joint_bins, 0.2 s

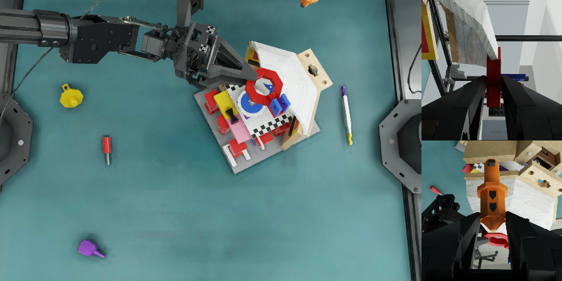R joints -49 -1 -6 25 96 71, 195 -165 291, -32 31 -90, -50 -86 -12, 22. L joints 23 12 27 -126 53 52, 67 -58 234, -31 -95 0, 0 0 100, 12. Camera -158 14 784, 21 -3 -98, 0 -100 3

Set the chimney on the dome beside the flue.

128 128 128 128 128 128 0 129 128 126 130 128 127 0
